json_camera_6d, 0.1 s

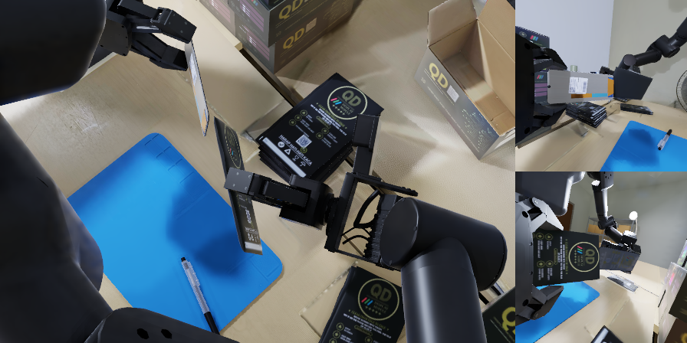R -29 14 887, -93 -26 27, 24 16 96, 94. L -100 -172 951, 93 37 0, -15 39 91, 64. Camera 1001, 0 -35 -93
{"right": {"position": [-0.029, 0.014, 0.887], "rotation": [0.294, -0.952, 0.082, 0.239, 0.156, 0.958], "gripper": 0.094}, "left": {"position": [-0.100, -0.172, 0.951], "rotation": [-0.332, 0.846, -0.416, -0.155, 0.386, 0.909], "gripper": 0.064}}

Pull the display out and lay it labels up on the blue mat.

{"right": {"position": [-0.018, 0.019, 0.891], "rotation": [0.227, -0.974, 0.013, 0.318, 0.087, 0.944], "gripper": 0.080}, "left": {"position": [-0.116, -0.149, 0.957], "rotation": [-0.272, 0.810, -0.520, -0.281, 0.450, 0.848], "gripper": 0.048}}
